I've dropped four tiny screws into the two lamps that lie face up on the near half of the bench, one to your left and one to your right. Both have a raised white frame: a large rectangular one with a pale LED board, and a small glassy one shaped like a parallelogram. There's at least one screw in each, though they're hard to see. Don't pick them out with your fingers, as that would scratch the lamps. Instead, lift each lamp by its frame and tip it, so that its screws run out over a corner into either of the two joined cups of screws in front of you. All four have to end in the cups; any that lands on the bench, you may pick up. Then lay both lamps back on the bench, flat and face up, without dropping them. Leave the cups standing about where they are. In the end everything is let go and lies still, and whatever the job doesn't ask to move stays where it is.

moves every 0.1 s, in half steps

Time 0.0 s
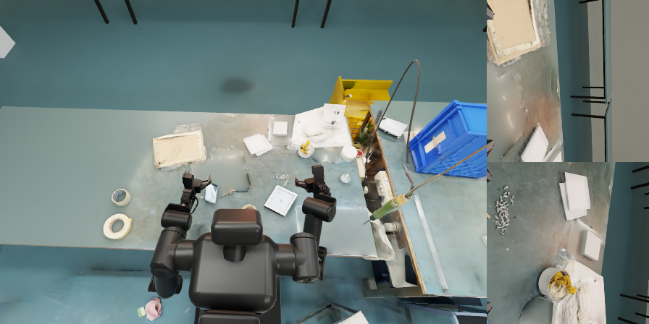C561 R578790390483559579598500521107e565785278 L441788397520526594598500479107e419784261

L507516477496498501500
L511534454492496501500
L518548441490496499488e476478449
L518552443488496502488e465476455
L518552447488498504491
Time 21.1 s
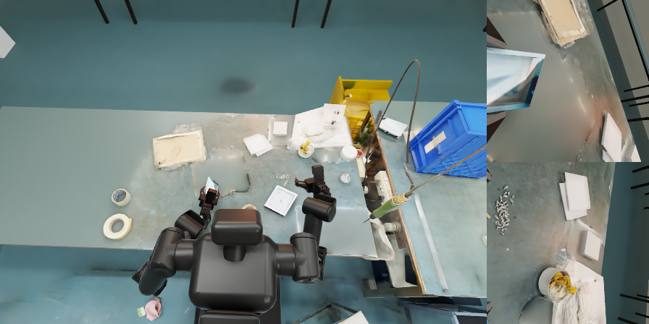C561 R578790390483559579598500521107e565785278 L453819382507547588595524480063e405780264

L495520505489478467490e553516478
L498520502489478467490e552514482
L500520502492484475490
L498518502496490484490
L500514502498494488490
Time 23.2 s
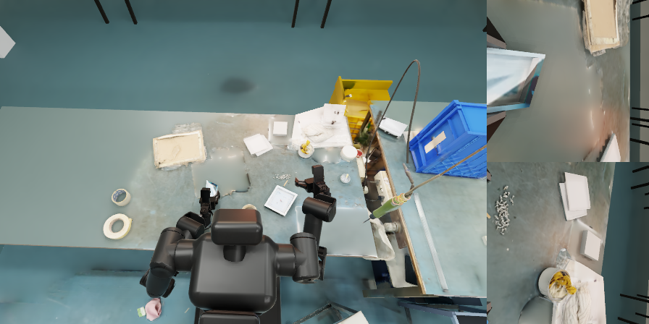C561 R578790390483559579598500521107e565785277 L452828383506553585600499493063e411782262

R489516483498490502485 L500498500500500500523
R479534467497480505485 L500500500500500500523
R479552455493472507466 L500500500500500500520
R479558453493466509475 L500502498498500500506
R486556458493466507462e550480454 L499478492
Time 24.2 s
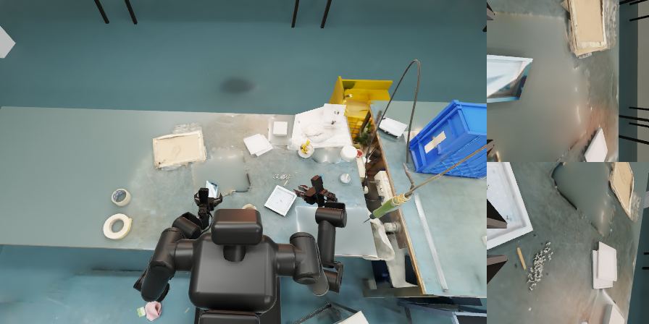C561 R569807377442559556575514564028e578779265 L452814376506552585600499494106e407779258

R494518489497478505500 L495476468
R499516492497482505500 L498480474
R497512496496486503500 L497486480
R497514494497482505500 L496492488
R495512493497476507500 L497500494
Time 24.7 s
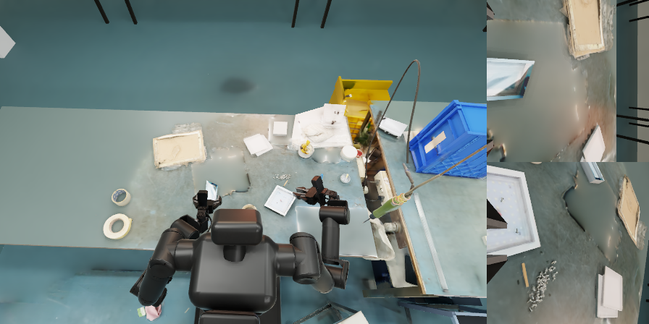C561 R567811374430557543562519576028e583777268 L452810372506552585600499494107e405777254

R497514494497478505500 L497502496
R498506498498488502500 L498502498
R498506498498490502500
R497508494497486505500
R497512494497484505500
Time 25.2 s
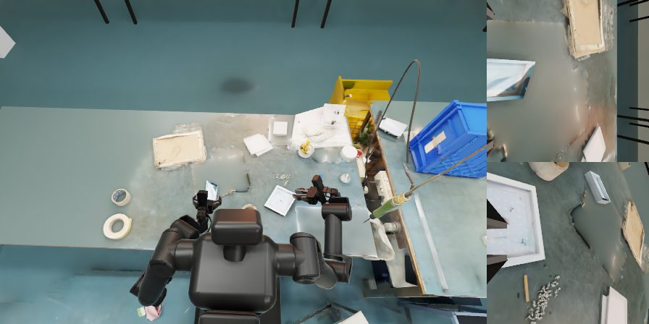C561 R567813373423556532551522583028e587775273 L452810372506553585600500494107e405777254

R497510496498486502500
R498506500500492502500
hold
hold
hold
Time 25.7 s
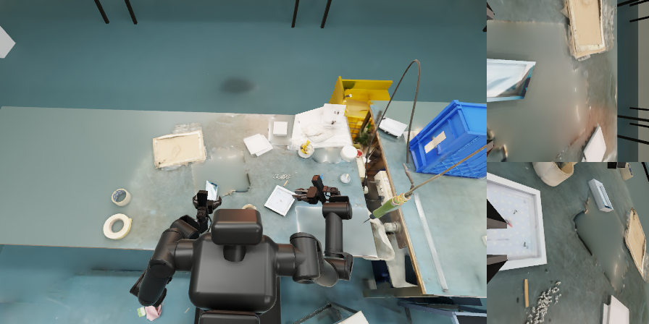C561 R566814373421555528546523586028e587775275 L451810372506553585600500494107e405777254

hold
R488506518
R479512535
R472520545
R474522540
R480516527
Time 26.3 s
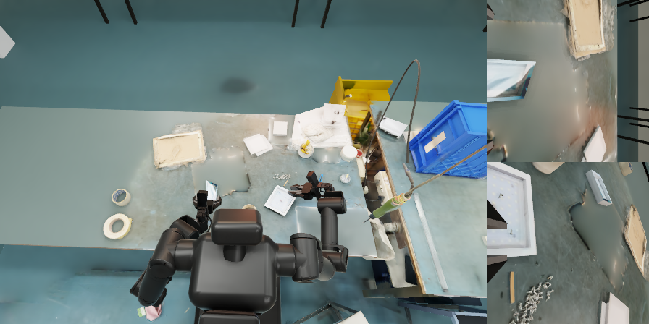C561 R561818380421555528546523586028e585776282 L451810372506553585600500494107e405777254

R485516520
R488518516
R488520514
R493512509
R495510505
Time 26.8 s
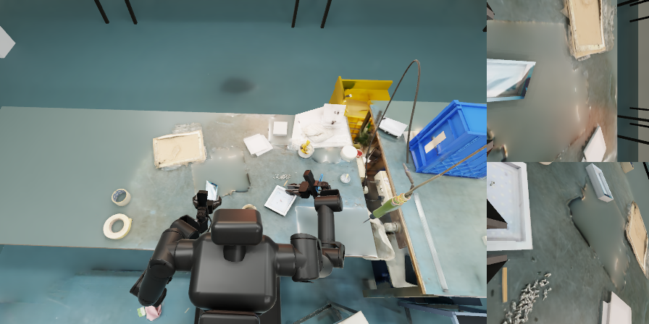C561 R559821383421555528546523586028e583776286 L451810372506553585600500494107e405777254

R495510505
R495514505
R497510505
R496510503
R496512503
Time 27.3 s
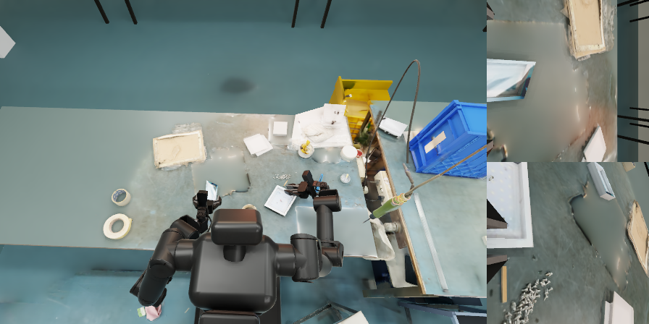C561 R558824384421555528546523586028e582777287 L451810372506553585600500494107e405777254

R498512502
R500508502498500498472
R500502502500500498472
R500500500500500500483
R500500500500500500489
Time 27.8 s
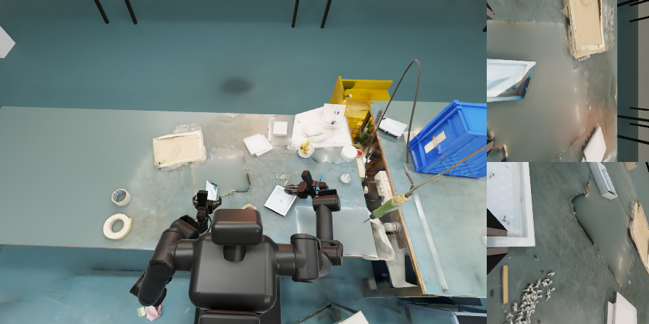C561 R558825384421555527546523586012e582776288 L451810372506553585600500494107e405777254

R500500500500500500489
R500500500500500500489
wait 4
R496478503502496498490
R493456507502494498490
R476438516505480495490
R463434524509470495490
R445436524511466492490
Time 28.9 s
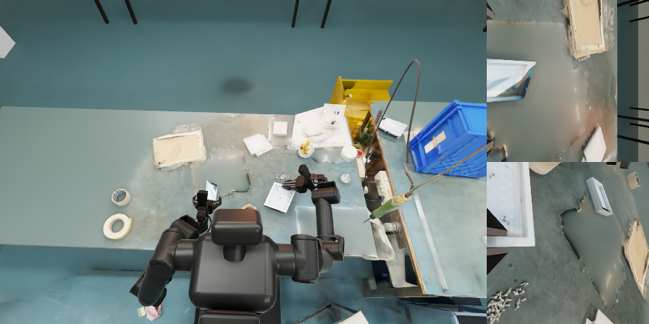C561 R552814387420557517533519592012e584774292 L451810372506553585600500494107e405777254

R434442518511466492490
R426452509509468495490
R430462502507472495490e507482535
R439472499505476495490e510482527
R441480495505478493490
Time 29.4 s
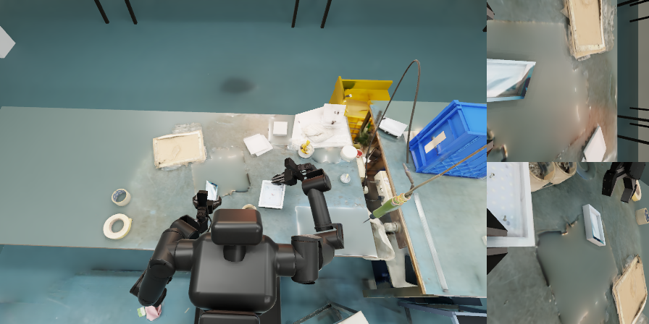C561 R536805388421561501510512599012e584771301 L451810372506553585600500494107e405777254

R432482492507478495490
R434484491506480497490
R442486492506482497490e500488524
R450490493506484497490e503486524
R459494494504484497490
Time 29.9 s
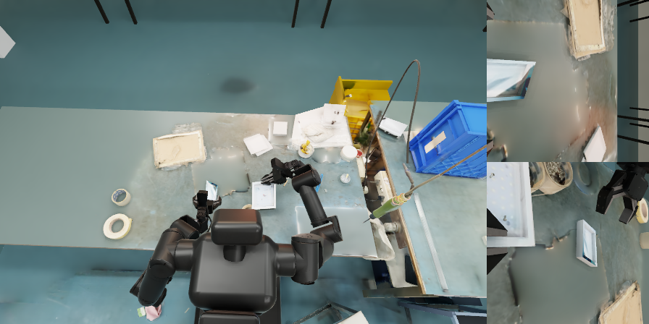C561 R522802385423564491495508600012e583769306 L451810372506553585600500494107e405777254

R465494495502488498490
R471496496502492498490
R477496497502492500490
R481496497502494500490e508488511
R486498498502496500490e512486512
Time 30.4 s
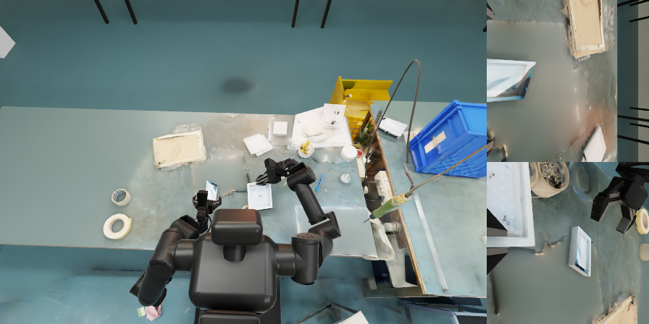C561 R516802384425564487489506599012e582768309 L451810372506553585600500494107e405777254

R490500497502494498490
R486498498502494498490
R486498498
R488498498500496500490
R494498499
